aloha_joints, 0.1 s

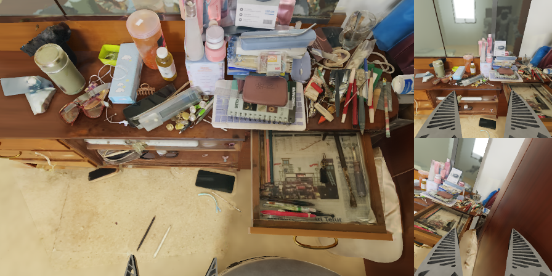R joints -144 -9 10 -160 -9 2 -7, 290 -273 281, 94 -2 -33, 10 -93 35, 119. L joints 128 -4 -8 -164 -6 17 -5, 338 266 269, 93 2 -37, 2 -100 1, 119. Camera 370 192 717, 38 7 -92, 5 -100 -5
[2.229, -0.063, -0.140, -2.857, -0.102, 0.305, -0.082, 0.99, -2.514, -0.150, 0.182, -2.788, -0.148, 0.037, -0.130, 0.99]

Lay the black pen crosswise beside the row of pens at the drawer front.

[2.229, -0.063, -0.140, -2.857, -0.102, 0.305, -0.082, 0.99, -2.423, -0.164, 0.113, -2.814, -0.183, -0.095, -0.130, 0.66]
